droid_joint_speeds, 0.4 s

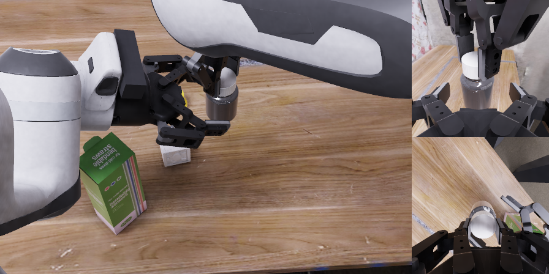R joints 5 -2 27 -116 1 113 119, 460 40 335, 0 0 -100, -74 67 0, 34. L joints -25 -7 25 -145 -81 113 91, 455 47 286, 14 -93 -35, -99 -16 1, 85. Camera 23 97 872, 54 -4 -84, -8 -100 0

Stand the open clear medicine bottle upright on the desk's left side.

[0.00, 0.00, 0.00, 0.00, 0.00, 0.00, 0.00, 1.00, -0.01, 0.02, -0.01, 0.01, -0.03, 0.00, 0.01, 0.52]
